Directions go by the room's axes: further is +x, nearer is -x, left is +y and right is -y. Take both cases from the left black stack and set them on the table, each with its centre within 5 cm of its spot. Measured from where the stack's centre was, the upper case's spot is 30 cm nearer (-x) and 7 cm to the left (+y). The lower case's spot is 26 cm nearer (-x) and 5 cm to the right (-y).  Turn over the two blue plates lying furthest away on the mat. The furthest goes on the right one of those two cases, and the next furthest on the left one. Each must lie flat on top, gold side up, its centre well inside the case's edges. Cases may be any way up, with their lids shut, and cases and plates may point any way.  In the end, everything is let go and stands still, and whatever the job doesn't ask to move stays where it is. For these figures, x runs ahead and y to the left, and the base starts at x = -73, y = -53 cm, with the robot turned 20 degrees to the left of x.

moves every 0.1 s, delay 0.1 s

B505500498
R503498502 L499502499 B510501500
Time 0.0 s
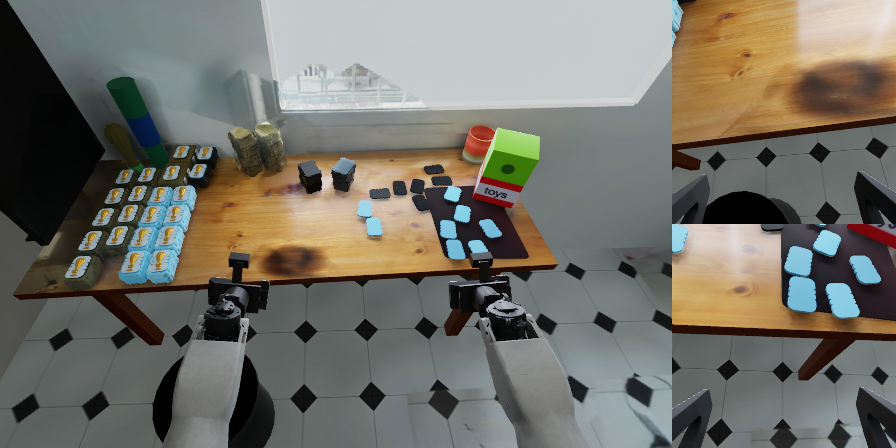C550 R582685357507562579599486502089e577654206 L439684356492561579599515499089e449654205 E500549

R503497502 L499502499 B515501500
R502498502 L499501499 B518502500
R501498502 B520502500
R502498502 B520503500
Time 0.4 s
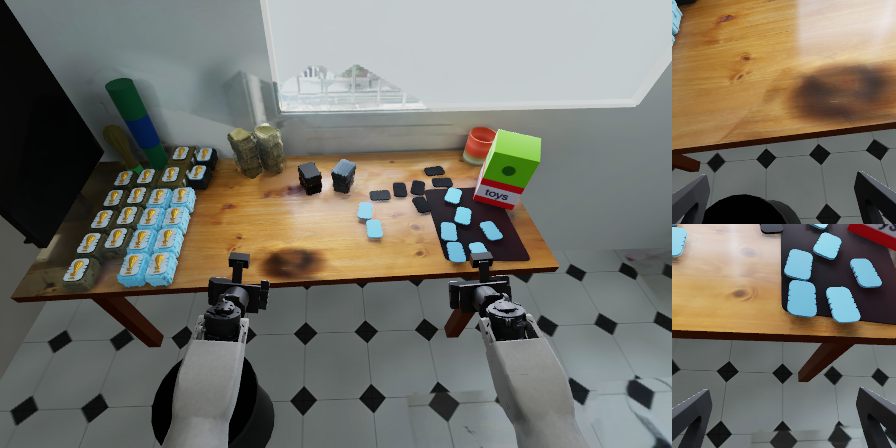C550 R585687359508562578599486501089e578656208 L442686360493561579599515498089e450656209 E500549

R501499501 L499501499 B520503500
R501499501 L500501499 B520503500
B520503500
B520503500
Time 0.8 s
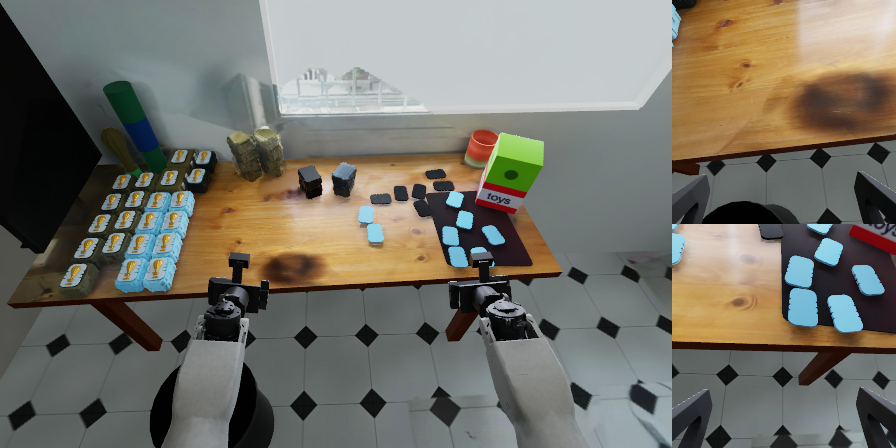C549 R584685359507562578599486501089e577654207 L441684360492561579599515498089e449654208 E500549

B520504500
B520504500
B520504500
B520503500
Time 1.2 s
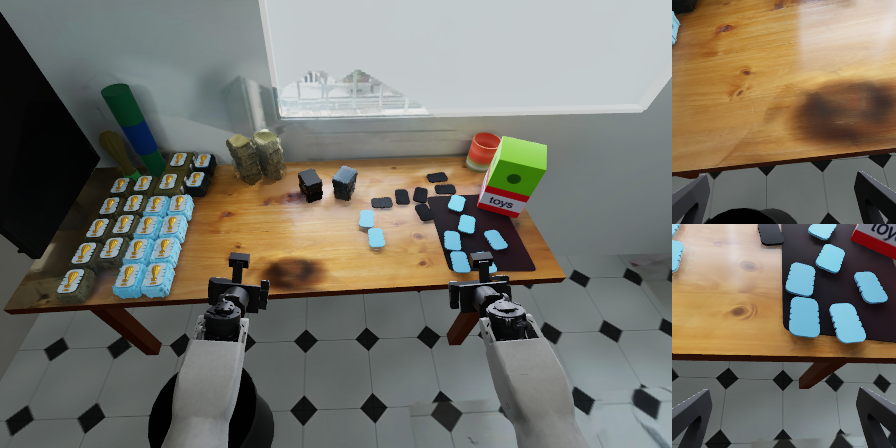C549 R581685361505562579599486504089e579654210 L438683358490561579599515501089e451653207 E500549

B520503500
B520503500
B520503500
B520504500
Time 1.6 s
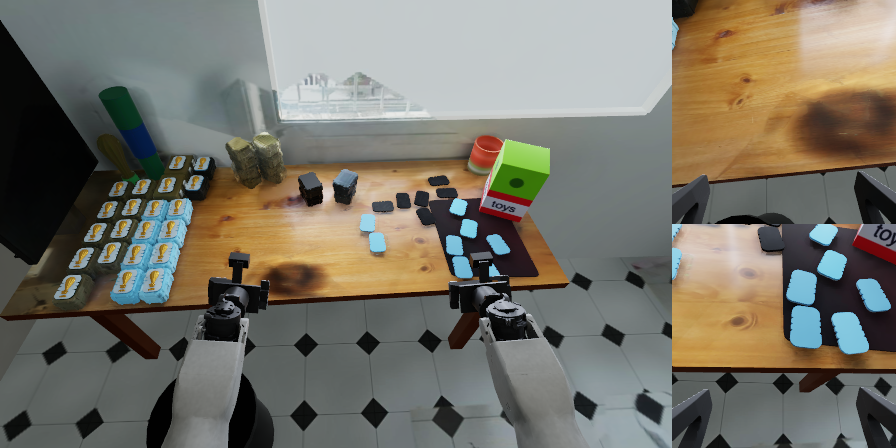C550 R581688359507562579599486502089e576656208 L439686359492561579599515498089e448656208 E500549

B520504500
B520504500
B520503500
B520503500
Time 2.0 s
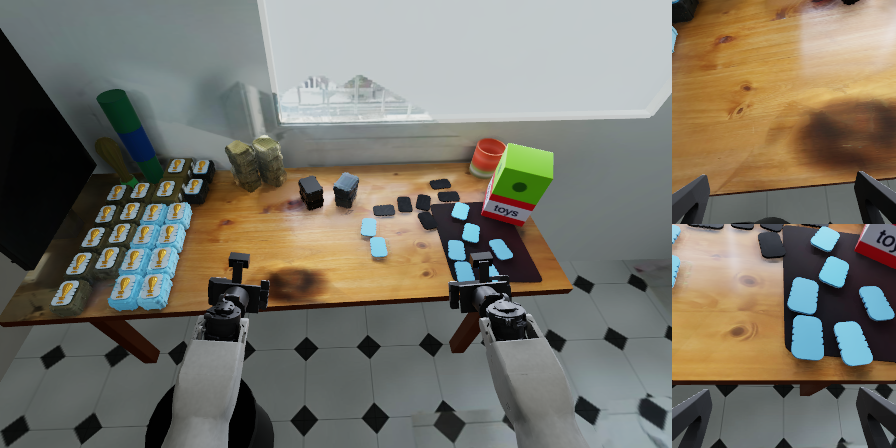C549 R584684358507562579599486502089e578652207 L441682358492561579599515498089e450652207 E500549

B520503500
B520503500
B520504500
B520504500
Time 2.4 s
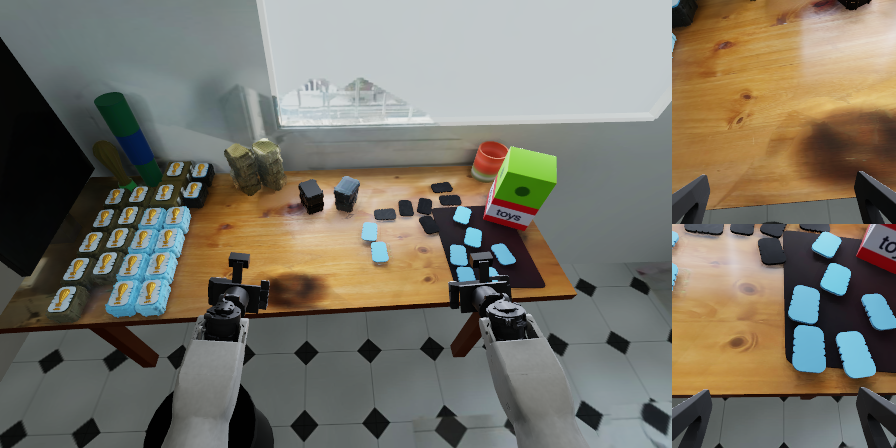C549 R582685360507562578599486502089e575654209 L439683361492561579599515498089e447654209 E500549

B520504500
B520503500
B520503500
B520503500
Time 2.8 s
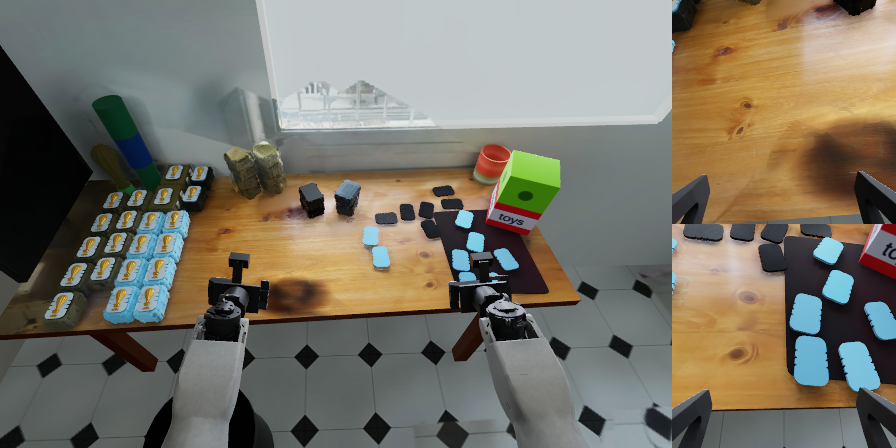C550 R584685359507562578599486502089e578654208 L441684360492561579599515498089e450654208 E500549

B520503500
B520503500
B520503500
B520504500
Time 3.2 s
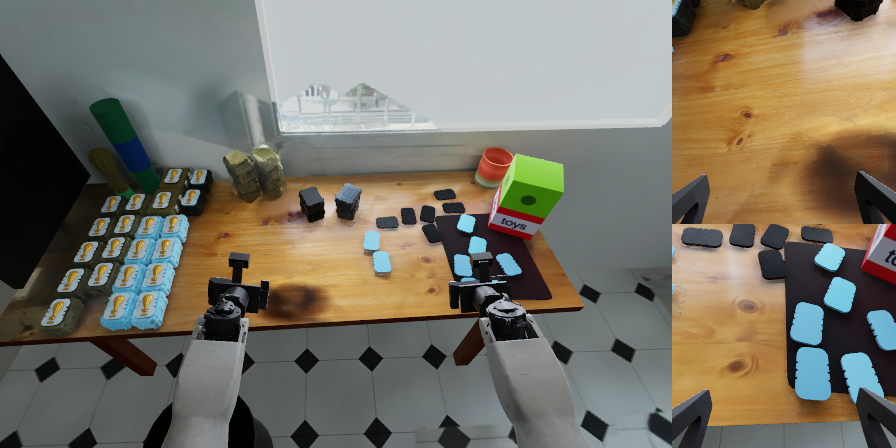C550 R581684358507562579599486502089e576653206 L439682357492561579599515499089e448653206 E500549

B520504500
B520504500
B520503500
B520503500
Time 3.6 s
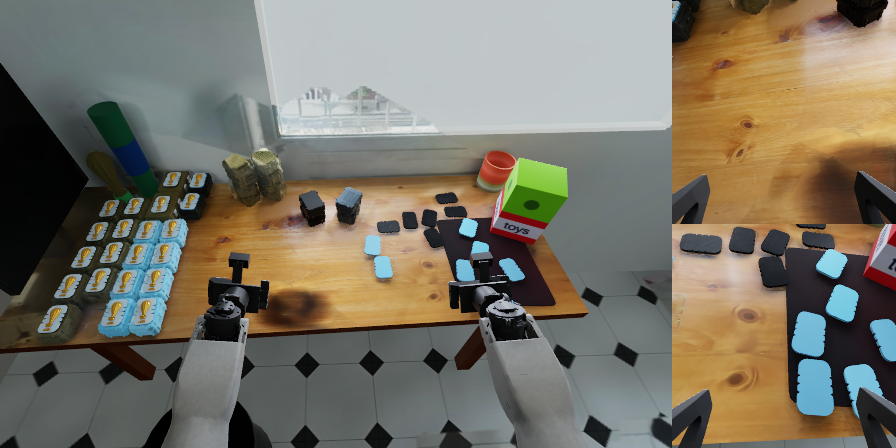C549 R582685360507562578599486502089e576654209 L440683360492561579599515498089e449653209 E500549

B520503500
B520503500
B520504500
B520504500
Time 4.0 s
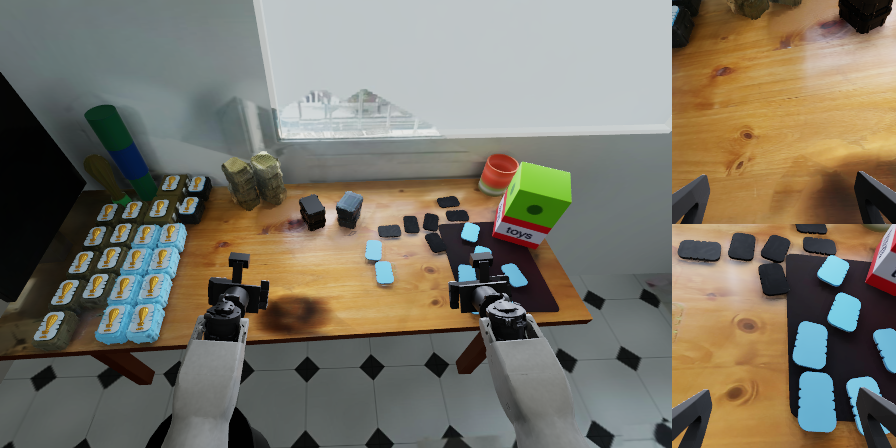C549 R585685362507562579599486502089e580653211 L442683362492561579599515499089e452653210 E500549

B520504500
B520503500
B520503500
B520503500
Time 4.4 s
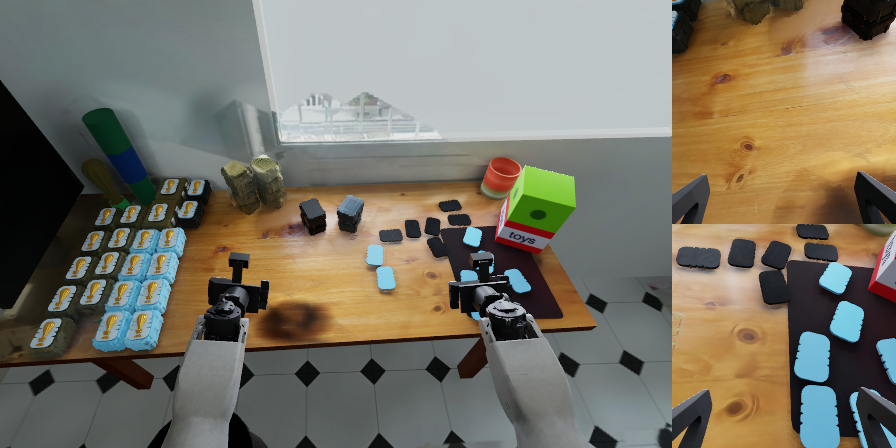C549 R582686358507562578599486502089e576655206 L439685358492561579599515498089e448655207 E500549

B520503500
B520504500
B520504500
B520504500
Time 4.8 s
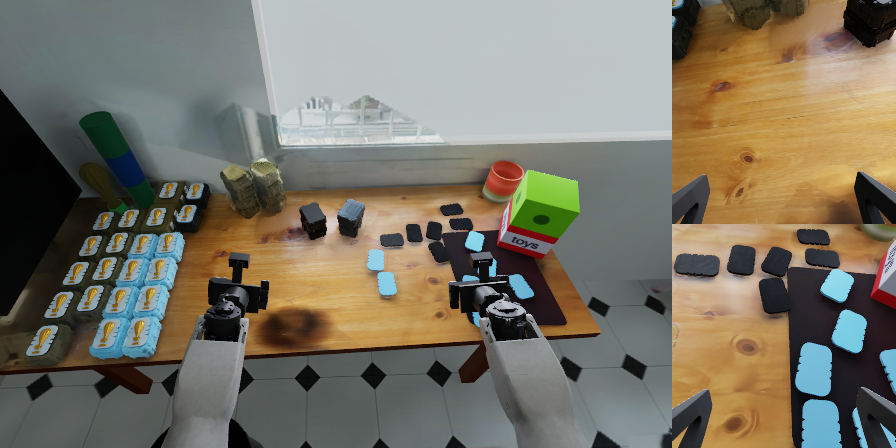C549 R581688359507562578599486502089e576656208 L439686359492561579599515498089e448656208 E500549

B520503500
B520503500
B520503500
B520503500
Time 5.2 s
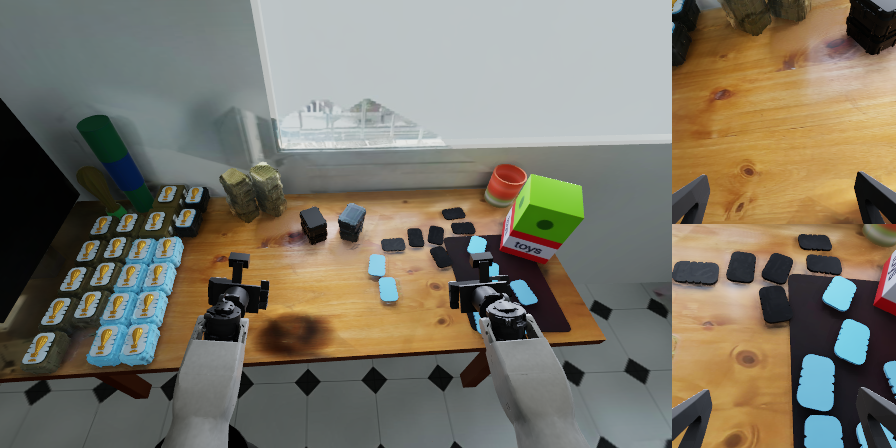C549 R585684361508562578599486501089e578652210 L442682362493561579599515498089e450652211 E500549

B520503500
B520504500
B520504500
B520504500
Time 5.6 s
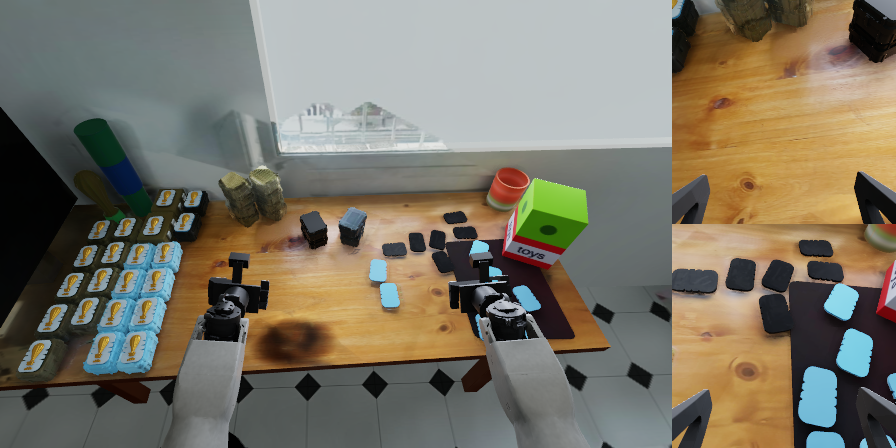C549 R583685362506562579599486503089e579654210 L441683360491561579599515499089e451654209 E500549

B520503500
B520503500
B520503500
B520503500
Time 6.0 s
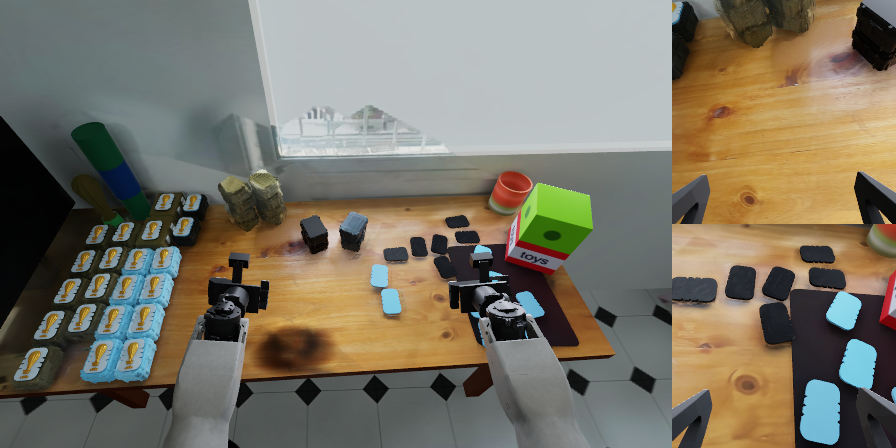C549 R585684360507562579599486503089e580652208 L443682359491561579599515499089e452652207 E500549

B520504500
B520504500
B520504500
B520503500
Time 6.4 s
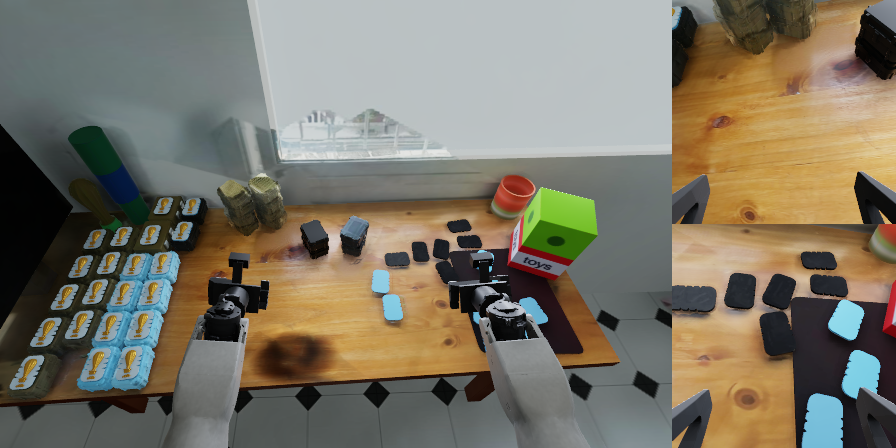C549 R580683364508562578599486501089e573651212 L438681366493561579599515497089e445651214 E500549

B520503500
B520503500
B520503500
B520503500
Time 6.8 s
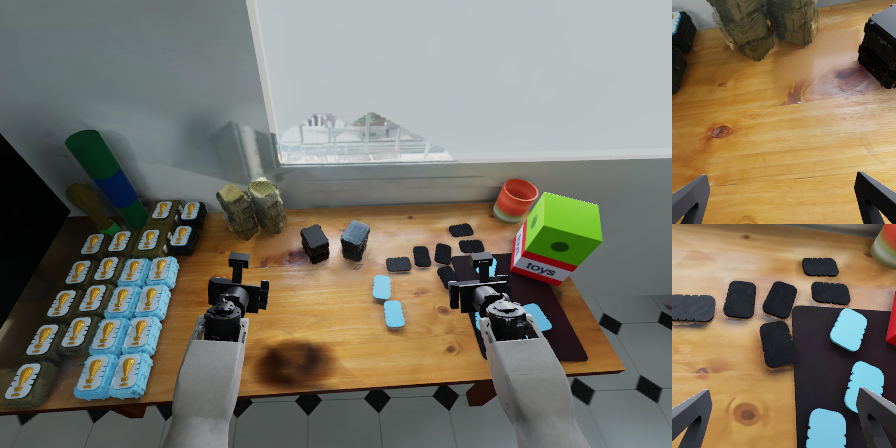C549 R582685361507562578599486502089e576653210 L439683361492561579599515498089e448653210 E500549

B520503500
B520504500
B520504500
B520504500
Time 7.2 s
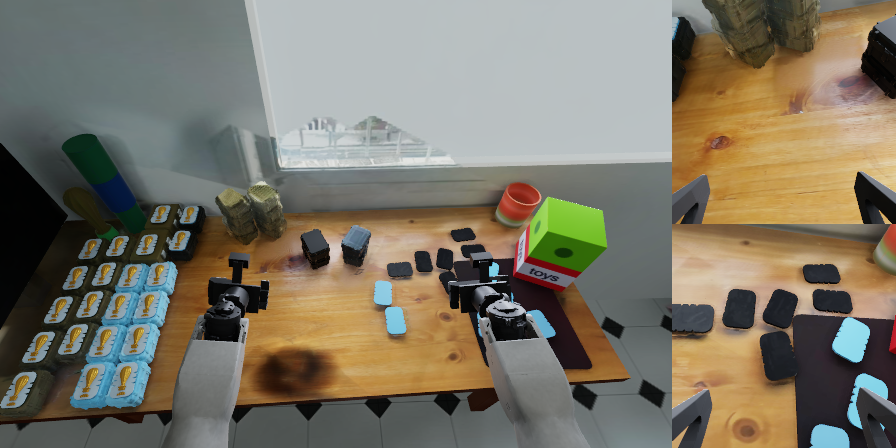C550 R585685358507562579599486502089e579654206 L442683357492561579599515499089e451653206 E500549

B520503500
B520503500
B520503500
B520503500
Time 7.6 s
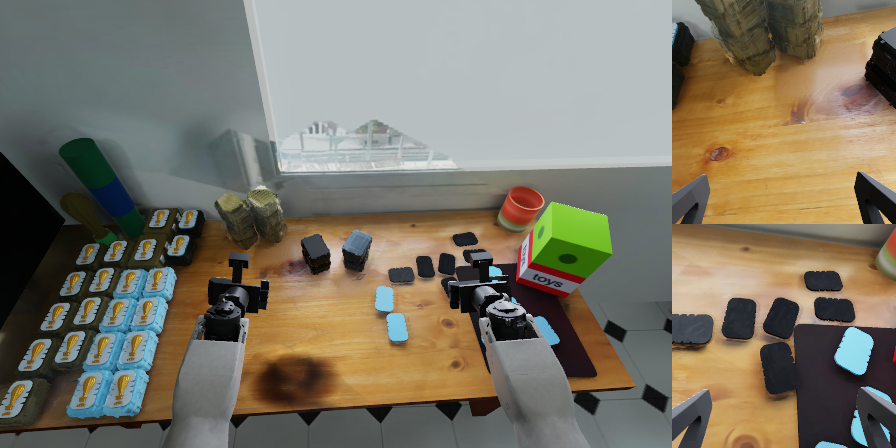C550 R582688357507562578599486502089e576656206 L440686357492561579599515498089e448656206 E500549

B520504500
B520504500
B520504500
B520503500
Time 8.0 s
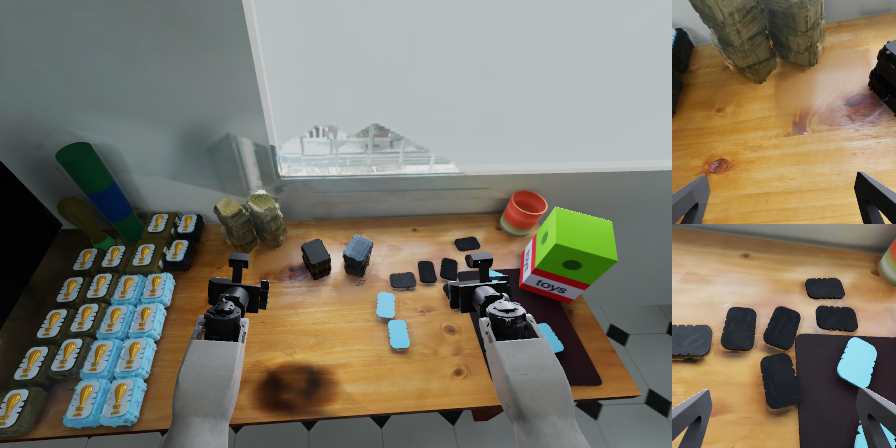C549 R585685359507562578599486501089e579654207 L443684359492561579599515498089e451654208 E500549

B520503500
B520503500
B520503500
B520504500
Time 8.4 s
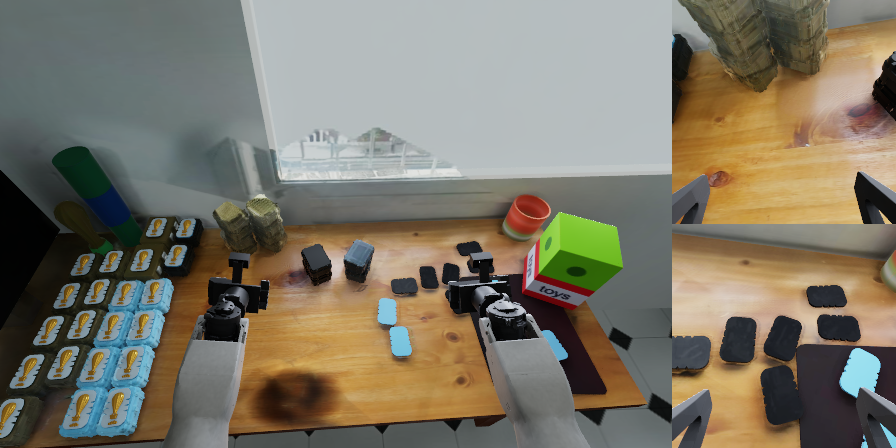C550 R583685360506562579599486503089e580653209 L441683358491561579599515500089e452653207 E500549

B520504500
B520504500
B520503500
B520503500
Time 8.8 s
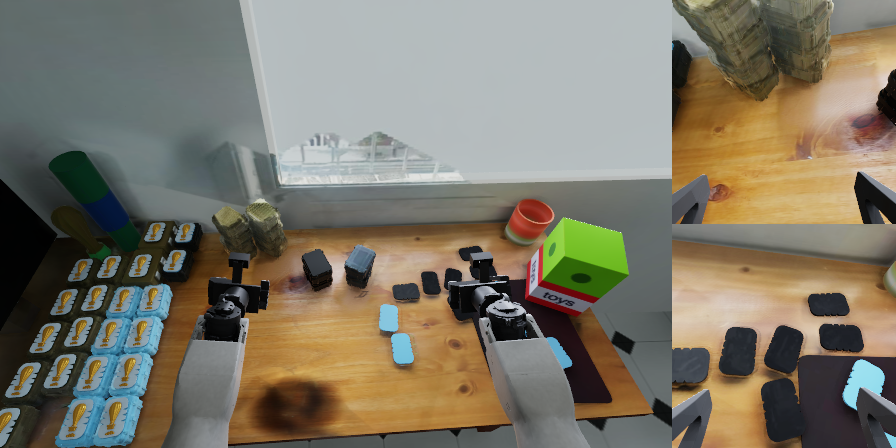C550 R587686360507562578599486502089e580654209 L444684361492561579599515498089e453654209 E500549

B520503500
B521503500
B521504500
B521504500
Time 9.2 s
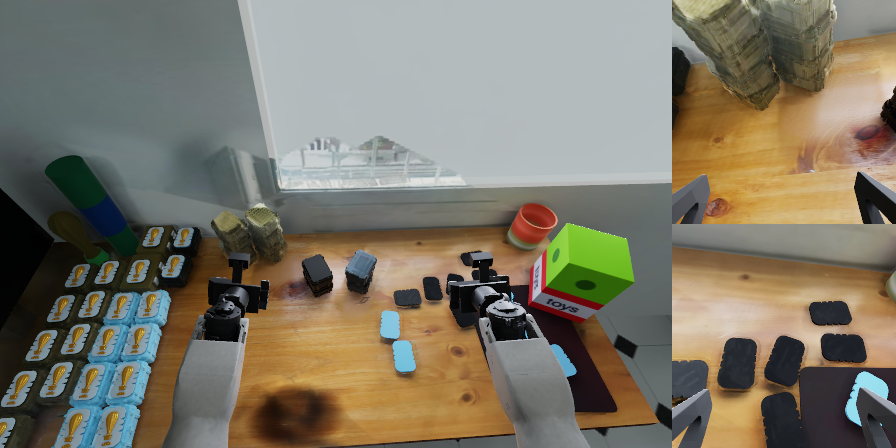C550 R583689355507562578599486502089e577657204 L440687356492561579599515498089e449657204 E500549

B520504500
B520503500
B520503500
B520503500
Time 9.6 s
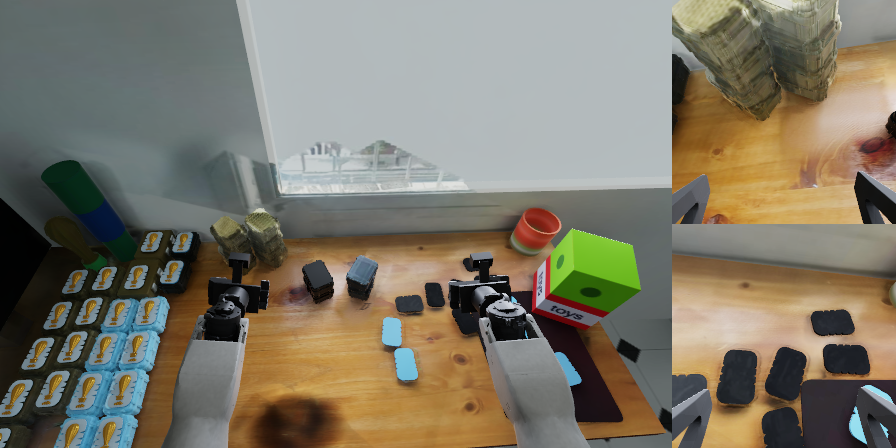C550 R584687360506562579599486503089e580655208 L441685358491561579599515500089e452655207 E500549

B520503500
B520503500
B515503500
B510503500
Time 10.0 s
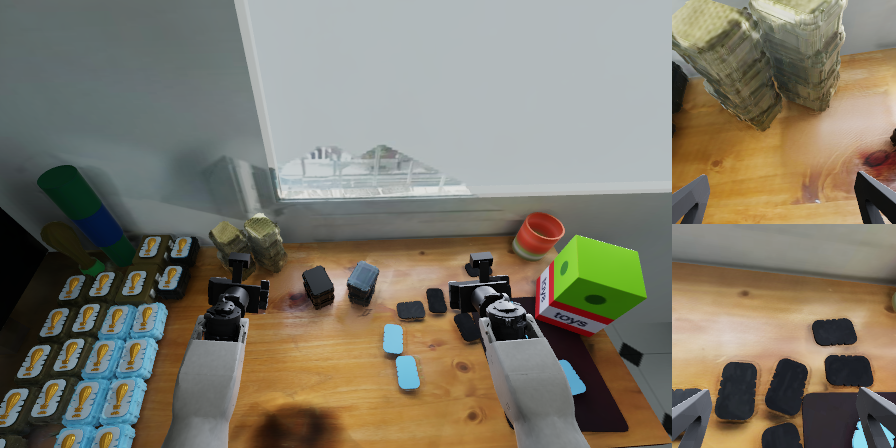C550 R583686359507562578599486501089e576655207 L440685359492561579599515498089e448655208 E500549

B505502500
hold
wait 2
L506502499499508503500
L513502499497516505500
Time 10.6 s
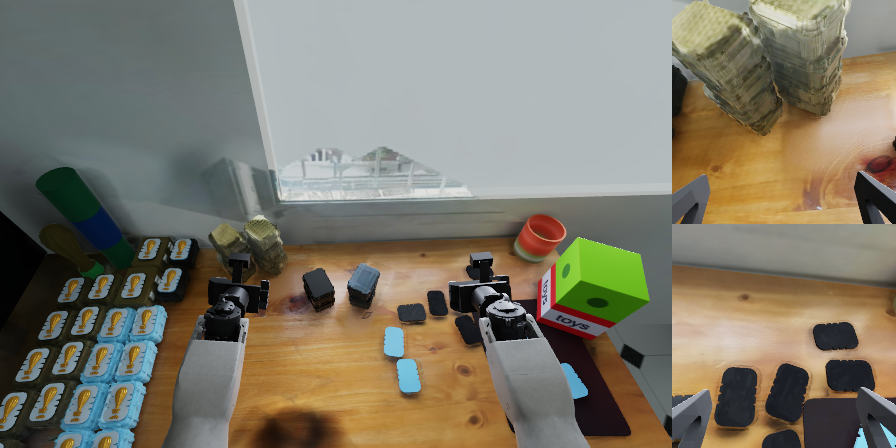C550 R581685358507562579599486502089e575654206 L439684357493561579599515497089e446653206 E500549

L511502499497519508500
L503500500498518510500
L505500501498518509500
L509499502498519508500
